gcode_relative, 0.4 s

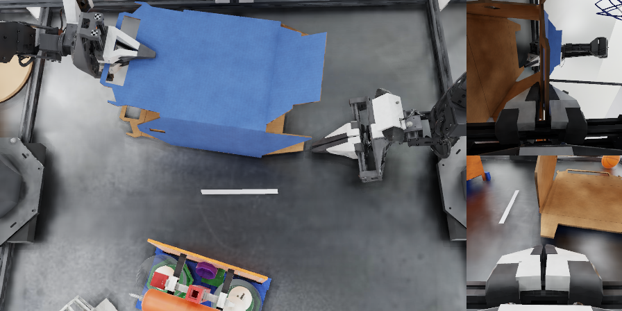R 83 -151 22, -3 92 -38, 100 4 1, 0. L 220 158 133, -7 -99 -14, -1 -14 99, 2. Camera -173 -7 781, 30 2 -95, 0 -100 -2

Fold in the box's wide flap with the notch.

T1 G91 G1 X0.1 Y0.6 Z0.1
T2 G91 G1 X0.0 Y0.0 Z0.0 A0.0 B0.0 C0.0 S0.0
